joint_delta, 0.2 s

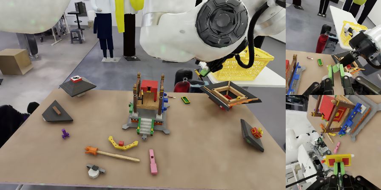R joints 12 4 -14 -104 43 84 -39, 492 -227 282, -33 66 -68, 44 -53 -72, 7. L joints -29 2 -35 -105 73 135 -119, 432 -172 392, 87 -26 -42, -4 -88 46, 17. Camera -101 18 577, 82 1 -57, 3 -100 2

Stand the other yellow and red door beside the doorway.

R493470494473549495552493 L500500500500501499499499
